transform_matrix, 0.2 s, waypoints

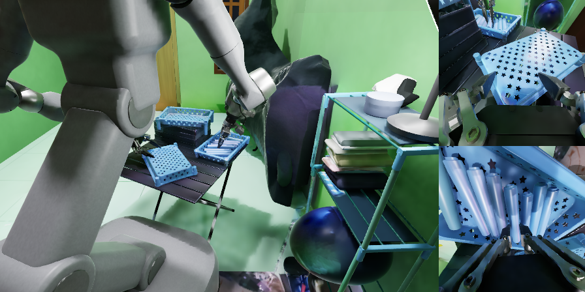R 455 -127 25, -13 36 -93, -94 -33 0, 19. L 276 110 42, 21 -80 -56, -97 -25 0, 88. Camera -524 -494 594, 82 31 -48, 35 -94 0
right matrix: 0.306 -0.943 -0.127 0.455 -0.873 -0.331 0.357 -0.127 -0.379 0.001 -0.925 0.025; gripper: 0.019
left matrix: 0.136 -0.969 0.207 0.276 -0.545 -0.248 -0.801 0.110 0.827 -0.004 -0.562 0.042; gripper: 0.088

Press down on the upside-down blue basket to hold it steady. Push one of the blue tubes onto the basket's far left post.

right matrix: 0.407 -0.911 -0.064 0.448 -0.862 -0.406 0.303 -0.126 -0.302 -0.068 -0.951 0.060; gripper: 0.000
left matrix: 0.146 -0.967 0.209 0.275 -0.552 -0.255 -0.794 0.113 0.821 0.001 -0.571 0.038
